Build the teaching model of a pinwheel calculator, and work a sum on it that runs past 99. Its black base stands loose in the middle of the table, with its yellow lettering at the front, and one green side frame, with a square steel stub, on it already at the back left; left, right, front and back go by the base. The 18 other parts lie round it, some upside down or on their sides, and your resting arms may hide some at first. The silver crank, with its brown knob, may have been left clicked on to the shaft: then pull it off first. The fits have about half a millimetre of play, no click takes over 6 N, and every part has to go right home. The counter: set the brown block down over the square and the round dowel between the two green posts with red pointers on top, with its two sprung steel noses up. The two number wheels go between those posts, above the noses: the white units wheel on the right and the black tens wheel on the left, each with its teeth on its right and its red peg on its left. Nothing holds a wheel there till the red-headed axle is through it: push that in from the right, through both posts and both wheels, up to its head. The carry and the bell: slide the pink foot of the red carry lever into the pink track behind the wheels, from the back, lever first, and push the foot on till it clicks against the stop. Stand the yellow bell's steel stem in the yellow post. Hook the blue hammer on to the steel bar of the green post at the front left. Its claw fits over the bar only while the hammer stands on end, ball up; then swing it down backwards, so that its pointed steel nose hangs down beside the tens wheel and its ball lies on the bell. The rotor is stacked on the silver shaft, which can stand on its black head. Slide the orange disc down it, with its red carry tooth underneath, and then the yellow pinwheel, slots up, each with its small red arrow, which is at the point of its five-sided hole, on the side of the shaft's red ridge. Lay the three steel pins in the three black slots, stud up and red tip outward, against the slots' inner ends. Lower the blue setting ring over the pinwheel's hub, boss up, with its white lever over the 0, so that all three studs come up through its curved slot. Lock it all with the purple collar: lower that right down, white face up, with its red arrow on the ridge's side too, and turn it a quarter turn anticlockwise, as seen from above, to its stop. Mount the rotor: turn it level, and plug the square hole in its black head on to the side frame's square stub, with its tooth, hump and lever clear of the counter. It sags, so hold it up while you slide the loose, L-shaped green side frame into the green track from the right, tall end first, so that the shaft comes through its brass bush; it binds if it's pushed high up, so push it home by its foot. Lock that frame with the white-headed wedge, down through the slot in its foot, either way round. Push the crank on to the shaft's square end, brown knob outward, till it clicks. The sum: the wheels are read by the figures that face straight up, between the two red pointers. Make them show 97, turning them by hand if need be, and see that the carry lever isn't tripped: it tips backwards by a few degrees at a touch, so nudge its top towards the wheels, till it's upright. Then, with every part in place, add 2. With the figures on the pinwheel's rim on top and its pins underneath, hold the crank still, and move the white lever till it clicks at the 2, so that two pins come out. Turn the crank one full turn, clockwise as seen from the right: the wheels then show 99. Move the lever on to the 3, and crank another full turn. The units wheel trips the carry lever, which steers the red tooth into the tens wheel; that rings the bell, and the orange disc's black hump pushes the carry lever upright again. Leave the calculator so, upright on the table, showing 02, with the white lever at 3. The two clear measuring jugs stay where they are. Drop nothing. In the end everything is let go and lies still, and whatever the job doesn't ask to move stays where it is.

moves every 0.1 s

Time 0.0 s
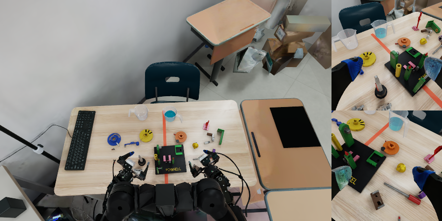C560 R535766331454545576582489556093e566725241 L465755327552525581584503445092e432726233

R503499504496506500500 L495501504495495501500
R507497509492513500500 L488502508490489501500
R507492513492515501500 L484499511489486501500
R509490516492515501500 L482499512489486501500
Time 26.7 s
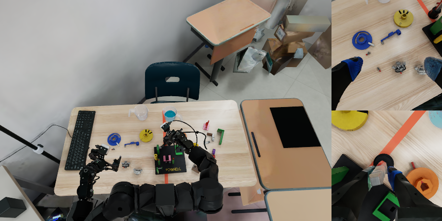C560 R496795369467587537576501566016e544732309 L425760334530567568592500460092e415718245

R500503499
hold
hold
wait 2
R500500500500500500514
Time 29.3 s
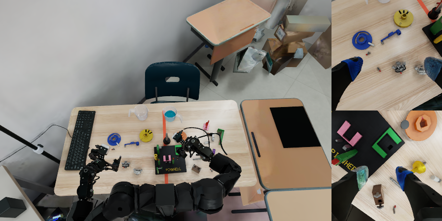C560 R519785345481596520565497576042e569726298 L425760334530567568592500460092e415718245

R515504481496496496500
R522506476495495495500
R529508471494496493500e515495483
R518505481496497495500e508499488
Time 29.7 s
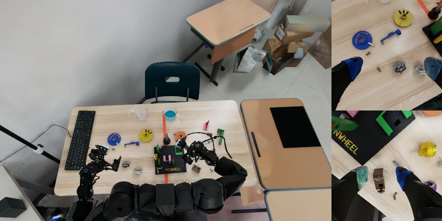C560 R527788335486598512560499580042e574724293 L425760334530567568592500460092e415718245

R515507484497497496500
R519510481496496495500
R523512479495496493500
R517510483496496495500
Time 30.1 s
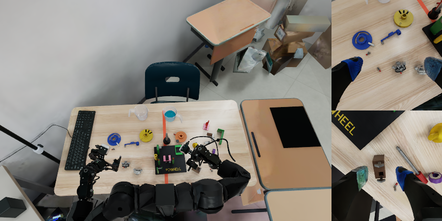C560 R534791329493600506556499583042e576723290 L425760334530567568592500460092e415718245

R512511487497497496500
R509512491498497497500
R507511492498498497500
R507509493498499497500
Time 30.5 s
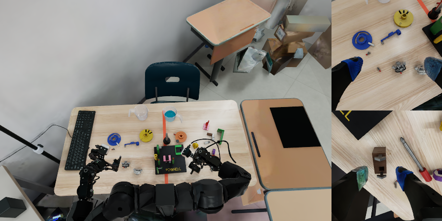C560 R538795326497600504553498585042e577723289 L425760334530567568592500460092e415718245

R505508494498499498500
R505507495
R504507496499499498500
R504507495498498498500
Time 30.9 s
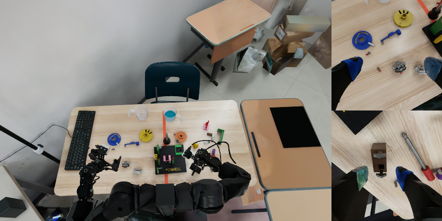C560 R540797324499600502552499585042e577723289 L425760334530567568592500460092e415718245

R504507495
R502504496
R501502497
hold
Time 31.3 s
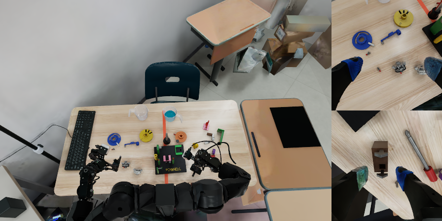C560 R541798323500600501551499586042e577723289 L425760334530567568592500460092e415718245

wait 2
R500507498500500499500
R500512497
R500509497
R501508499
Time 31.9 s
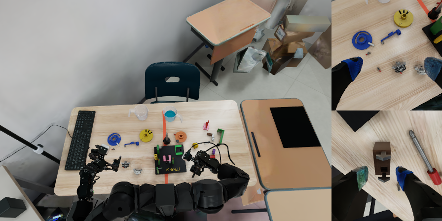C560 R541802322501600501551499586042e576725289 L425760334530567568592500460092e415718245

R500509500499500499500
R499509498
R499505500
R500505501
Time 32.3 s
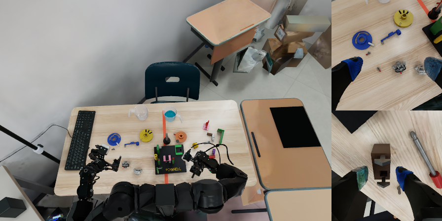C560 R541804322502600500551499586042e574726289 L425760334530567568592500460092e415718245

R500507500
R500508499
R500508499
R499504499
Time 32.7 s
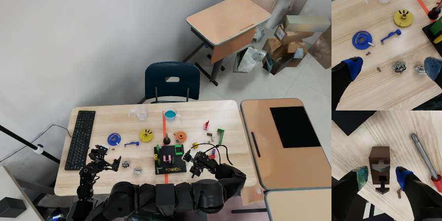C560 R541807322502600500551499586042e573727289 L425760334530567568592500460092e415718245

hold
R499501499500500500471
R499501500500500500471
R499500500500500500483
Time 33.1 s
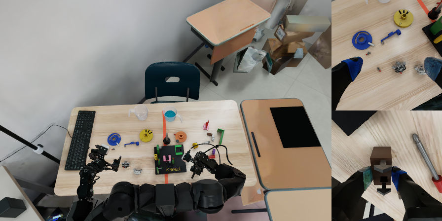C560 R541807322502600500551499586027e573727289 L425760334530567568592500460092e415718245

R500500500500500500487
R500500500500500500487
R500500500500500500487
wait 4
R499489501
R498477501501500501490
R485476509503499504490
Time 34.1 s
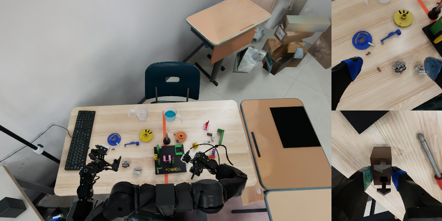C560 R539804320501600498550501587027e574726289 L425760334530567568592500460092e415718245

R477480519505498505490
R471483524505497506490
R467482522505496508490
R470481520505496507490
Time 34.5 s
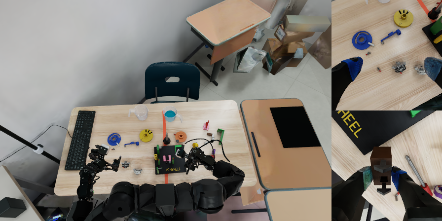C560 R529798328493600504547500588027e571727293 L425760334530567568592500460092e415718245

R472480519505496506490
R465475521506494507490
R460470523507492508490
R455466522507491509490
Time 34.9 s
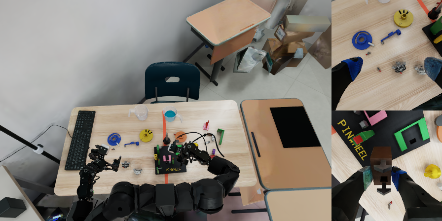C560 R516789335484598510539497592027e567728298 L425760334530567568592500460092e415718245

R455465520507490508490
R458474511505488504490
R461483503502486501490
R474490500501489500490
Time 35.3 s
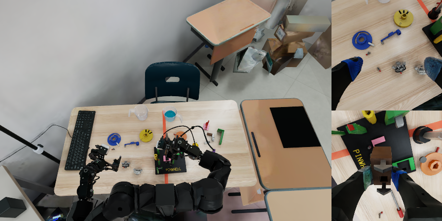C560 R499781338477597511523495597027e558729305 L425760334530567568592500460092e415718245

R489504494499490495490
R498515490497489489490
R499519488497488487490
R497516488497487489490
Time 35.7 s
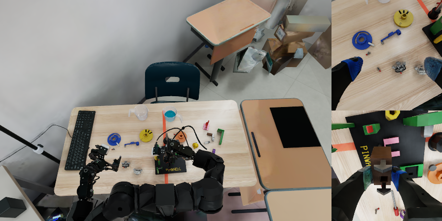C560 R498787332490599502506498600027e552730308 L425760334530567568592500460092e415718245

R501515492499488489490
R503513495500490490490
R502508497500494493490
R501506501500498497490
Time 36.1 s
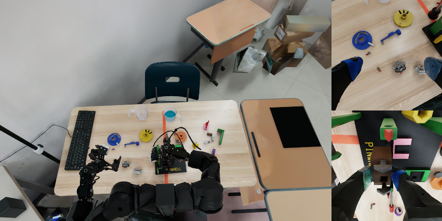C560 R498793329502600500494500600027e547731309 L425760334530567568592500460092e415718245

R501507503
R501507503
R500507501
R500506501
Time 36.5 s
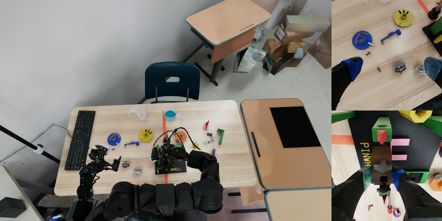C560 R499795331502600501494499600027e546731309 L425760334530567568592500460092e415718245

R500506501
R501506501
R500503501e499505495
Re499504496
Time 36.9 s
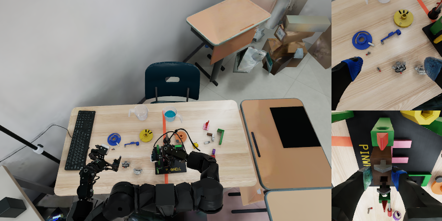C560 R499798330502600501494499600027e545732308 L425760334530567568592500460092e415718245

hold
R500499502
hold
hold
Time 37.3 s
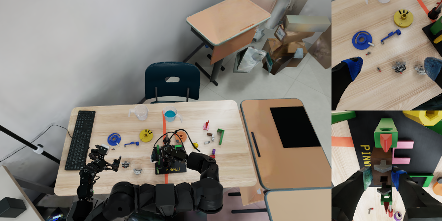C560 R499798330502600500494500600027e545733307 L425760334530567568592500460092e415718245

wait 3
R499498501501499500490
R499498502
R499497503501499501490
R498497504
R499497504
R500498503
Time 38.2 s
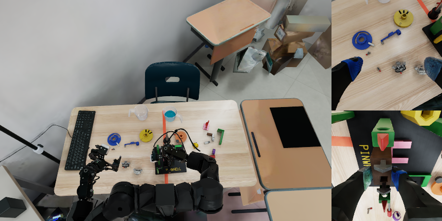C560 R499797330502600501493499600027e545733307 L425760334530567568592500460092e415718245

R500499502
R500499502
R500499502
R500499502
hold
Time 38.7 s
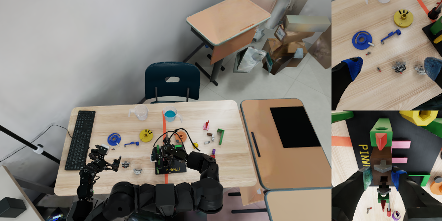C560 R499797331502600501493499600027e545732307 L425760334530567568592500460092e415718245

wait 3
R501501498
R501502497
R500503496
R500504496
R500504497
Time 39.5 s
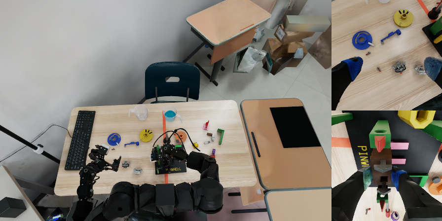C560 R498797331501600502492498600027e545732307 L425760334530567568592500460092e415718245

R501505497
R501507497
R501508497
R502509497
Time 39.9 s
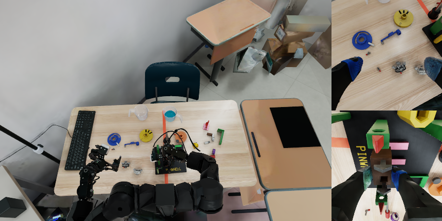C560 R498798332501600502492498600027e545733307 L425760334530567568592500460092e415718245

R500500500
R500500500
hold
R501503497
R501501495
R502500494498500500490
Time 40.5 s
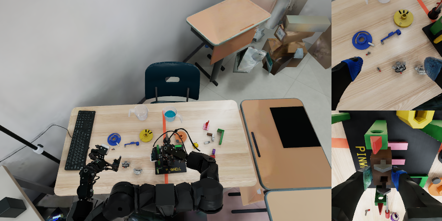C560 R498798332501600502493498600027e545733307 L425760334530567568592500460092e415718245

R502499495
R500500495
R501500497
R500500497
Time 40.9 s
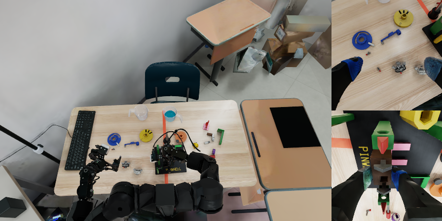C560 R498798330500600501492499600027e545733307 L425760334530567568592500460092e415718245

R500500497
R500500498
R500501498
hold
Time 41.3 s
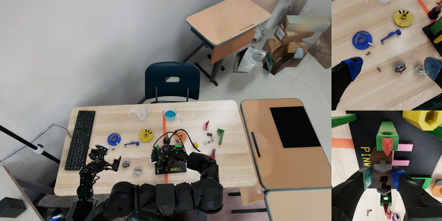C560 R498798330500600501492499600027e545733307 L425760334530567568592500460092e415718245

hold
R501500501
R501500502501501500490
R501501501
R501502501
R501503501
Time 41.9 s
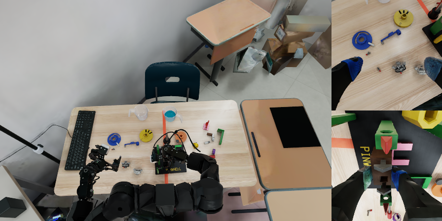C560 R498798330500600501493499600027e546733307 L425760334530567568592500460092e415718245

R501504501
R500503501
R500502500
hold
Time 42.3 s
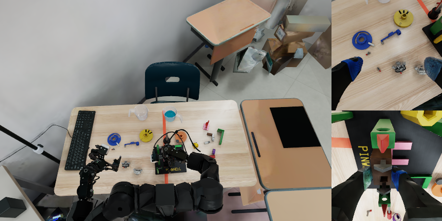C560 R499799330500600502493498600027e546733307 L425760334530567568592500460092e415718245

hold
hold
R500504500
R500507500
R501506501
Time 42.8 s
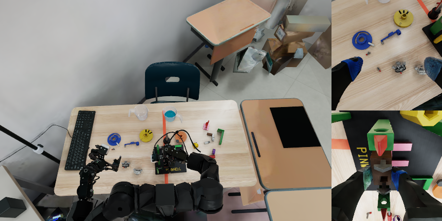C560 R499800331500600502494498600027e545733306 L425760334530567568592500460092e415718245

R500506501
R500507499
R501506500
R500506500e496506494
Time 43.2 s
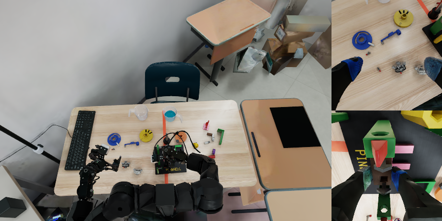C560 R499803331500600502494498600027e545734306 L425760334530567568592500460092e415718245

R500507499e495506493
R500505501
R500503499
hold
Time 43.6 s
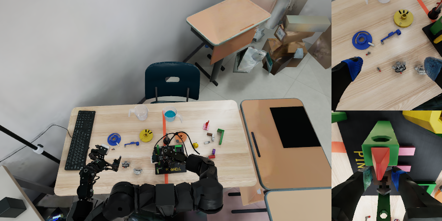C560 R499804331500600502493498600027e544735305 L425760334530567568592500460092e415718245

R500500500
hold
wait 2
R500499502500500500514
R501497505501501500513
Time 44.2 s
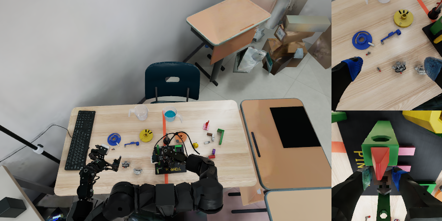C560 R499804331500600502493498600033e543735305 L425760334530567568592500460092e415718245

R501498503501501500509
hold
hold
hold
hold
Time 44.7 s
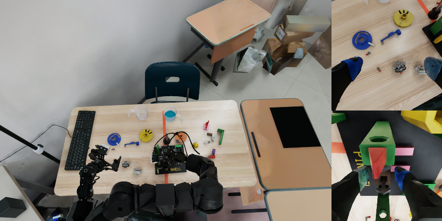C560 R498804331500600502493498600038e544735305 L425760334530567568592500460092e416718244

R500488500 L512515490497496500481
R500476500 L524530480493491501481
R502472501501503504500 L536538473492492499489
R506474503503507506500 L537536473493494499500
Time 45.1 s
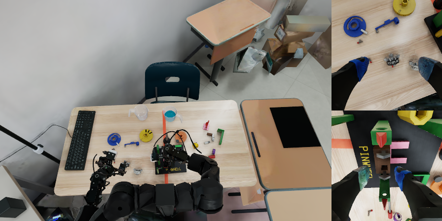C560 R499795331498600504497496600038e548734304 L433771326520573565595500470074e421721240

R514477503504511508540 L536537474494494499500
R516477502505514511540 L536537477494494498500
R525477501506517513540e544488484 L535541481494494498500
R528475501506518514520e547483480 L533543486494493499500
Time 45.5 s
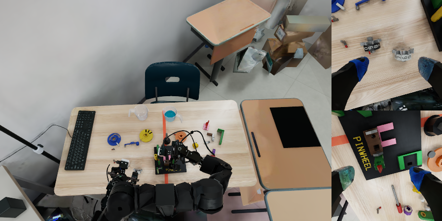C560 R507785333484598515520489597087e563730299 L445787317514579560598499479074e429727236

R537473504507520514508 L526543496495493499500
R540473504508522516500 L521541505496495499500
R546476504508523516500 L511523506498497500500
R545477504508522516500 L505507503
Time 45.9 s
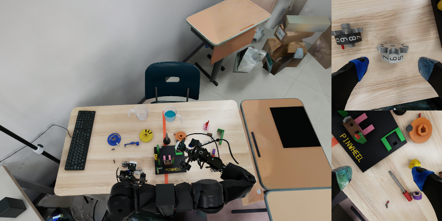C560 R524775336470589533553487584091e581718285 L452800317511582557599497485074e436734240

R543480504507521514500 L501500502
R540483504507519513500
R534487503506517512500
R530490502505516510500
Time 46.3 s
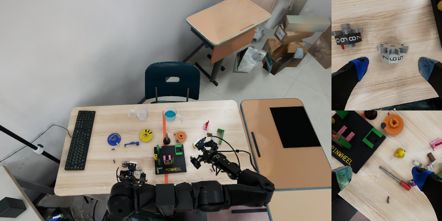C560 R537768338465579550574491567091e589703276 L452800317510582557599498485074e436734240

R525491502504515509500
R523493501504514508500
R520493501504514509500
R519495500503514509500
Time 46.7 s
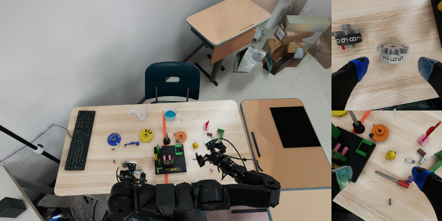C560 R545763340465569563587499550091e590692274 L452799318510581557599498485074e436734240

R512499500502508505500
R506502498
R502502499
R502501499
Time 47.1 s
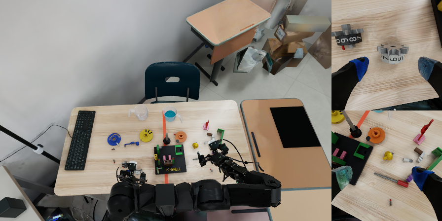C560 R548762340466566567590502544091e590690274 L452799318510581557599498485074e436734240

R501501499
R502501499
hold
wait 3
L501504503
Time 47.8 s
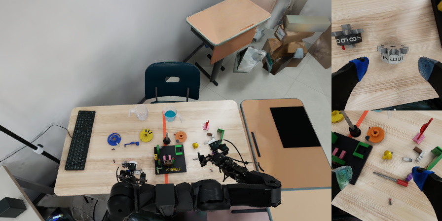C560 R548762340466566567590502544091e590690274 L452799318510581557599498485074e436734240

L502508507
L503510508
L503509507
L502508505501501500500
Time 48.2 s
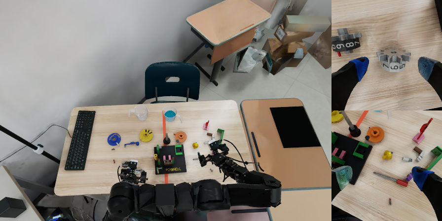C560 R548762340466566567590502544091e590690274 L452803321509581558599499486074e438737243

L501505503
L501505502
L502505503
L502506504
